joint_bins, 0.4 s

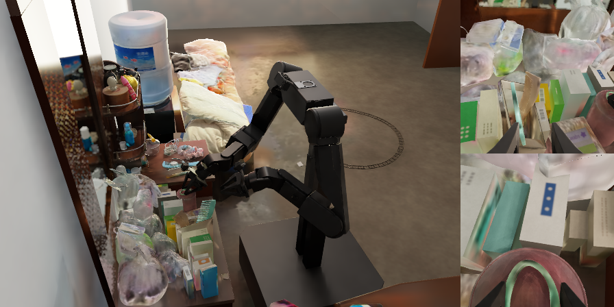R joints -22 10 49 -89 -17 -41 51, 603 -57 19, 73 7 -68, 10 -99 1, 37. L joints 1 -30 -40 129 13 41 -38, 481 148 158, 93 -17 -31, -16 -98 6, 23. Torso joints 80. Base. Camera 793 1466 1254, -21 -80 -56, -97 25 0

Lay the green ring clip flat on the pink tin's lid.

129 128 128 128 128 128 128 81 128 128 128 128 128 128 128 58 128 128 128 128
